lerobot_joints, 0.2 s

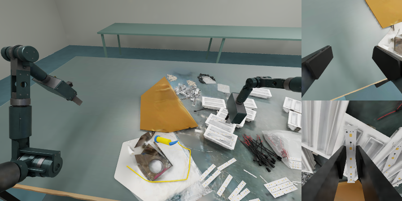R joints 5 78 -64 -37 146 54 109, 709 -448 73, 16 -2 -99, -97 19 -16, 16. L joints -136 -94 95 -101 -12 123 14, 639 374 272, 38 -20 -90, -47 -88 0, 72. Torso joints 104. Base. Camera 102 1 682, 79 1 -61, 1 -100 0
{"right_j1.pos": 5.0, "right_j2.pos": 77.8, "right_j3.pos": -63.6, "right_j4.pos": -36.9, "right_j5.pos": 145.9, "right_j6.pos": 53.5, "right_j7.pos": 108.5, "right_grip.pos": 20, "left_j1.pos": -135.7, "left_j2.pos": -94.1, "left_j3.pos": 94.8, "left_j4.pos": -101.2, "left_j5.pos": -11.6, "left_j6.pos": 122.8, "left_j7.pos": 13.6, "left_grip.pos": 90, "t1.pos": 104.0, "forward.pos": 0.0, "left.pos": 0.0, "turn_left.pos": 0.0}

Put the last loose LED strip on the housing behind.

{"right_j1.pos": 4.0, "right_j2.pos": 77.8, "right_j3.pos": -63.6, "right_j4.pos": -36.6, "right_j5.pos": 145.9, "right_j6.pos": 53.0, "right_j7.pos": 108.5, "right_grip.pos": 13, "left_j1.pos": -135.7, "left_j2.pos": -94.1, "left_j3.pos": 94.8, "left_j4.pos": -101.2, "left_j5.pos": -11.6, "left_j6.pos": 122.8, "left_j7.pos": 13.6, "left_grip.pos": 89, "t1.pos": 104.0, "forward.pos": 0.0, "left.pos": 0.0, "turn_left.pos": 0.0}
